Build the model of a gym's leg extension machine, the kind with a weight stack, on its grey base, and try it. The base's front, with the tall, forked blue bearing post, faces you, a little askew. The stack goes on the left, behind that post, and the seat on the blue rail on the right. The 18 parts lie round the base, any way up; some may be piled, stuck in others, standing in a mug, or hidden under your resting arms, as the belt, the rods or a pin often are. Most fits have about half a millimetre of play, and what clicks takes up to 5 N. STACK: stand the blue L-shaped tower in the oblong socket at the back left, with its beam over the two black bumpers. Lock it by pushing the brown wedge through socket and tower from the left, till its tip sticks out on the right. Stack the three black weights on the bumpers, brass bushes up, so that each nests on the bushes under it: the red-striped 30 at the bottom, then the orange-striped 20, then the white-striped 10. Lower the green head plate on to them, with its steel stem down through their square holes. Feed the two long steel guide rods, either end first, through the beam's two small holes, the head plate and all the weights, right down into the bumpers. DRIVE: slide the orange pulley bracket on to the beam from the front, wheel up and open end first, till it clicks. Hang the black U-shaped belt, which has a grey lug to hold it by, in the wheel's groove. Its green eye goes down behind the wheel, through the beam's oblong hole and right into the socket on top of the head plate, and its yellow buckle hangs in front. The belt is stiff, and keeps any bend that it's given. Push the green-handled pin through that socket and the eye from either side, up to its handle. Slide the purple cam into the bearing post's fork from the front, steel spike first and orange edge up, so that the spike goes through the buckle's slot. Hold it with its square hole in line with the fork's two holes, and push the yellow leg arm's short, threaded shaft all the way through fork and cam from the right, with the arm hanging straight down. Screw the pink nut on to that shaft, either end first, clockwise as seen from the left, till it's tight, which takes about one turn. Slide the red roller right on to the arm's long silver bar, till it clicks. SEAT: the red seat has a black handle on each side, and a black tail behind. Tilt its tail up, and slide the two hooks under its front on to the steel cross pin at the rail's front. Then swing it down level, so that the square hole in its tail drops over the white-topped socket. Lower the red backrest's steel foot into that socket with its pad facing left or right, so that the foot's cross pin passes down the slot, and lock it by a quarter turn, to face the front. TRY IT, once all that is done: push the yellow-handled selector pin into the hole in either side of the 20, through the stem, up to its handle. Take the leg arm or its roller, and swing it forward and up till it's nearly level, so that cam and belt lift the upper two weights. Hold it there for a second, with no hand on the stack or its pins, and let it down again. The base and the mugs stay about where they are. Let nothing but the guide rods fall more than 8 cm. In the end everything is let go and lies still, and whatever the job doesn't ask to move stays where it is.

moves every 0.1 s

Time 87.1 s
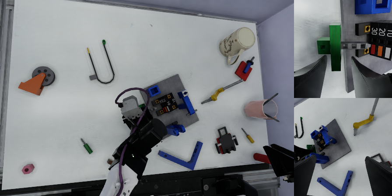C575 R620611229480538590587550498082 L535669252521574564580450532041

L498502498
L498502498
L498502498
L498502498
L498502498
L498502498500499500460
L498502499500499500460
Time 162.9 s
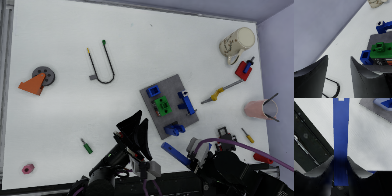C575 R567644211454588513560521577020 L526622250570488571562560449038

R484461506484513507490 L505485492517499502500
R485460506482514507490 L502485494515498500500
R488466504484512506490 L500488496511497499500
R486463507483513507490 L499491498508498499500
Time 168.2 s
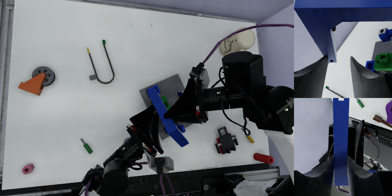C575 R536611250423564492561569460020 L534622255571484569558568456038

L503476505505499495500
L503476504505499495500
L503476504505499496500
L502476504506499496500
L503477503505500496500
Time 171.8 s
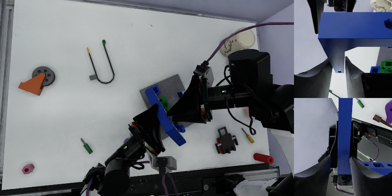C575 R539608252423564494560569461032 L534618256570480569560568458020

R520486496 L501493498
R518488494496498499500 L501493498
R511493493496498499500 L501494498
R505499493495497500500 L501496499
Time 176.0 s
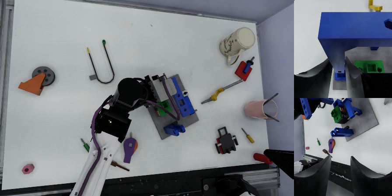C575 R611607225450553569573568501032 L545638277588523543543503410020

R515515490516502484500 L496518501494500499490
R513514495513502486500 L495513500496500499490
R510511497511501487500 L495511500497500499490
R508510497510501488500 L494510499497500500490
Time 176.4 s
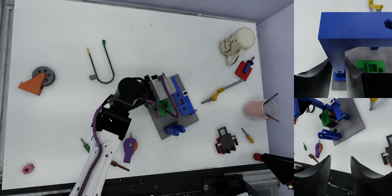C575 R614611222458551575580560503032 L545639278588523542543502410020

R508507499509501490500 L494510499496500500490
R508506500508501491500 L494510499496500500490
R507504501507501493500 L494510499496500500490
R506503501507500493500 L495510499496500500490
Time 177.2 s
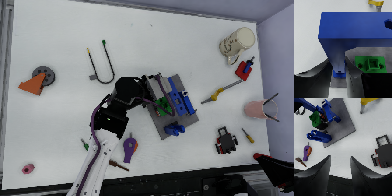C575 R616616220466549581586551505032 L544642277588524542543498410020

R506499504504500496500
R505499504503500497500
R503499504503500497500
R503499504502500498500
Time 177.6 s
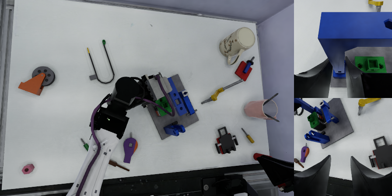C575 R617616220467548581587549506032 L544642277588524542543498410020

R503499503
R502498502
hold
hold
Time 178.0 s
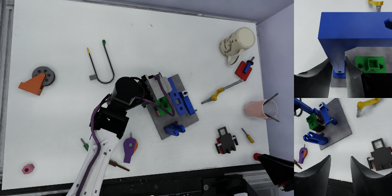C575 R618616221468547582588548507032 L544642277588524542543498410020

hold
hold
hold
L502501498501501500490
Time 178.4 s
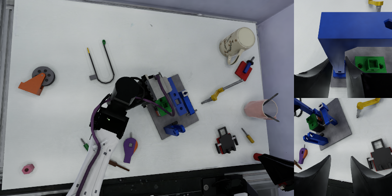C575 R618616221468547582588548506032 L544642277588524542543498410020

L504503497502501501490
L504505497
L503507496
L503509496
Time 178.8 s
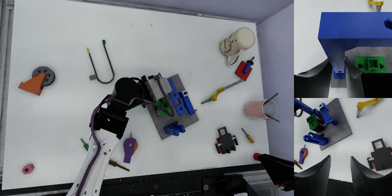C575 R618616221468547582587548506032 L544642277588523542543499410020

L503509497
L503509498
L502508499
L504509498
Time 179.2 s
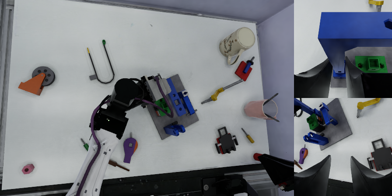C575 R618616221468547582587548506032 L543643277588523542543499410020

L505509496
L503509498
L501509500
L502510500
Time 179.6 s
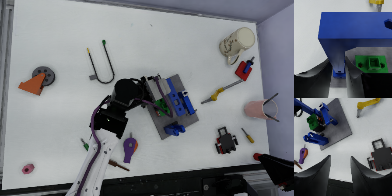C575 R618616221468547582587548506032 L543644277588523542543499410020

L504511498
L504509498
L503508498
L503507498
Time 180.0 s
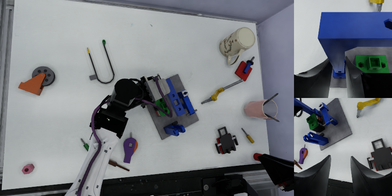C575 R618616221468547582587548506032 L544645277588523542543499410020

L503507498
L503507498
L503507498
L502507499
L501506500
L500504500
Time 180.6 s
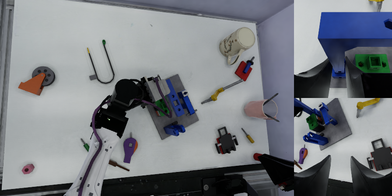C575 R618616221468547582588548506032 L544646277588523541542500409020

hold
hold
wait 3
L500504500
L500509500
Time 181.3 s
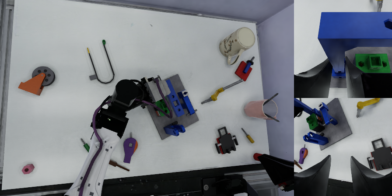C575 R618616221468547582587548506032 L544647277588524541543500409020

L501513500
L501516500
L501512500
L501510500
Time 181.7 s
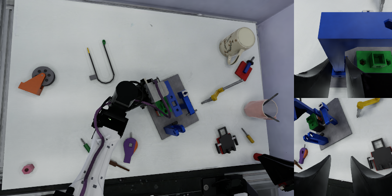C575 R618616221468547582587548506032 L544651277588524542543500410020

L501508500
L501510500
L501508500
L501507500
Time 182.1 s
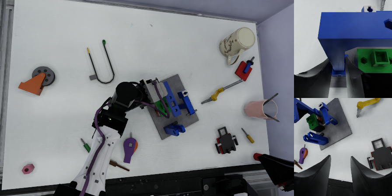C575 R618616221468547582587548506032 L544653277587524542543500410020

L501507500
L501506500
L501504500
L501505500
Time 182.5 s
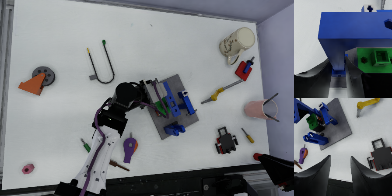C575 R618616221468547582587548506032 L544654277588524542543501410020

L501505500
L501505500
L501505500
L501504500
L501504500
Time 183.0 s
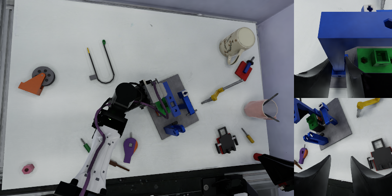C575 R618616221468547582587548506032 L544654277588524542543501410020

L501504500
L501504500
L500504501
L500504500
L500504501
L500504500
L500502500500500500520
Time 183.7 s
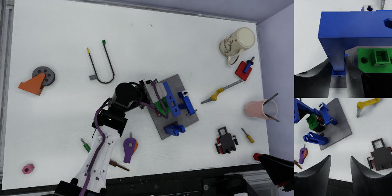C575 R618616221468547582587548506032 L544654277588523542543501410020

L500500500500500500520
L500500500500500500519
hold
L500499498
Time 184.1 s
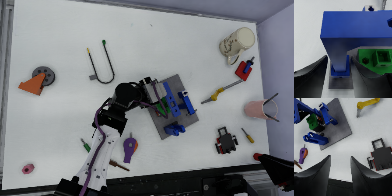C575 R618616221468547582587548506032 L544654278588522542543502410039

L500500497
L494499496
L488498494
L484497492
L482493491
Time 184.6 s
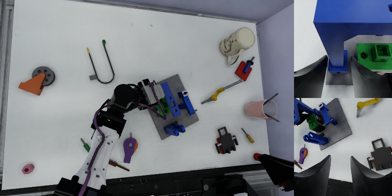C575 R618616221468547582587548506032 L543657276587525542543500410039

L482490492
L484489493
L487492492
L489493493
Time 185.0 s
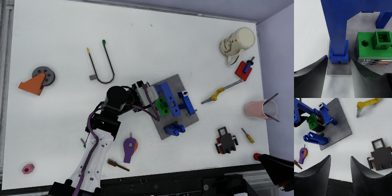C575 R618616221468547582587548506032 L538658274587526542544499410039

L492490495502502499500
L492487497503502498500
L492486497504502498500
L490488496503501498500
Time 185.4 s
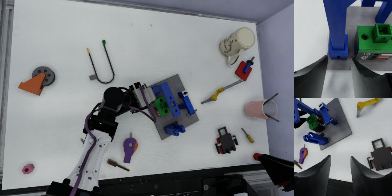C575 R618616221468547582587548506032 L536660273587526542544499410039

L491488496503501498500
L494486497503502498500
L497484499504502498500
L498483499504502498500
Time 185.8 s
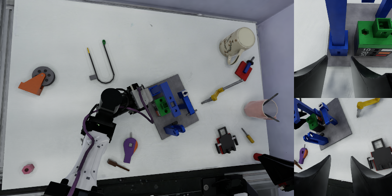C575 R618616221468547582587548506032 L535660272587526542544499410039

L498484499504502498500
L498484499503501498500
L498486499503501499500
L498492499
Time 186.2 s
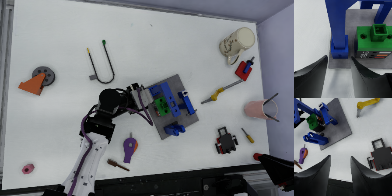C575 R618616221468547582587548506032 L535656273588523542543502410039

hold
L499505499
L499506499
L500506499
L500506499
L500505499
L500505499
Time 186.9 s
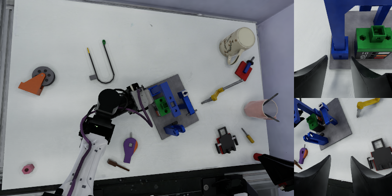C575 R618616221468547582587548506032 L535655272588522542543502410039

L500505499
L500504500
L500504500
L500503500
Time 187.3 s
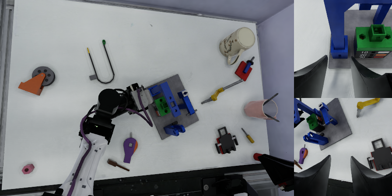C575 R618616221468547582587548506032 L534656272588523542543501410039

L500503500
L500502500
L500502500
L500502501
L500502501
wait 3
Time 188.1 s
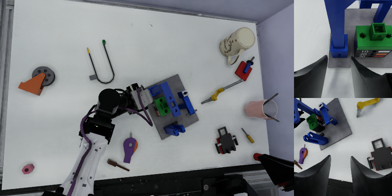C575 R618616221468547582587548506032 L534656272588524542543501410039

hold
R500504506500496497486 L496492500499498499500
R501507512499492495486 L491485500499495500500
R501511522499488491489 L483472499498491499500
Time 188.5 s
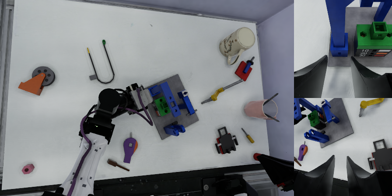C575 R616616221464548580588546513019 L534657272587525543544500410039

R504516531499488490500 L476458499498487498500
R506518533500490490500 L476453500499487497500
R504520535501492490500 L475454497498486496500
R500519537503492489500 L474462493495486496500
